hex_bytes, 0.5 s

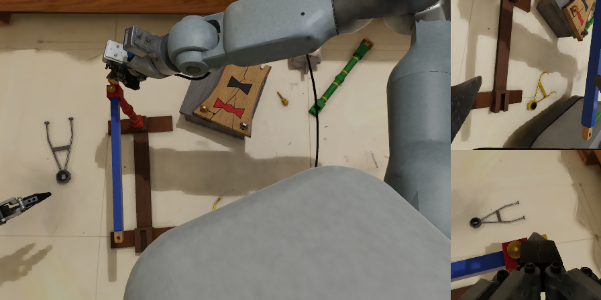R -268 854 360, -72 69 9, 11 -1 99, 0. L -413 894 84, 60 68 42, 69 -71 16, 101. Camera 1203, 0 98 22, 100 0 0

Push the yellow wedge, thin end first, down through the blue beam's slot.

86480578680A7FB7F5FFF80080080080080080000D
